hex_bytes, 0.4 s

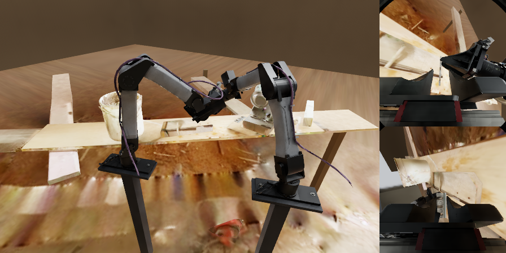R 62 473 925, -79 55 28, 58 81 6, 27. L 52 461 878, -10 30 95, 76 -59 27, 43. Camera 586, 0 53 85, 100 0 0

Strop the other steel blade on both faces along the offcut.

800800800800800800FFF80E7F680980B808809FFF
